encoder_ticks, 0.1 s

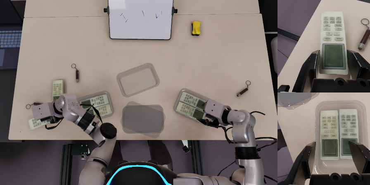R joints -3 -75 -7 -4 24 22 75, 227 -248 74, 24 55 -80, 91 -41 -1, 53. L joints -59 -1 66 3 0 38 74, 227 368 53, -26 68 -69, 94 34 -1, 43. Camera 153 -13 846, 21 1 -98, -2 -100 -2
2009,1193,1972,2005,2319,2294,2896,53,1379,2041,2796,2080,2053,2479,2894,43

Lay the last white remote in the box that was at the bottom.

2009,1193,1972,2005,2319,2294,2896,54,1376,2027,2742,1992,2050,2630,2845,0
